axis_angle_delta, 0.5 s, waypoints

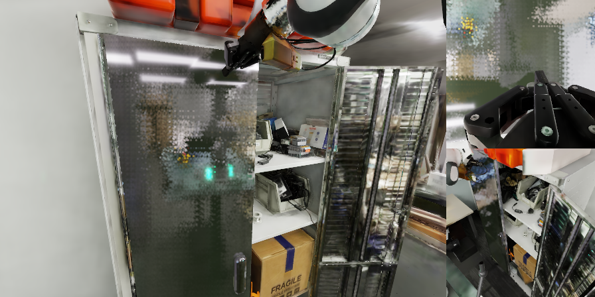R 641 187 653, 85 24 -48, -27 96 1, 0. Camera 162 450 545, 86 -46 -21, -47 -88 0

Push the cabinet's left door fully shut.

position: 0.0 0.0 0.0; gripper: 0.0
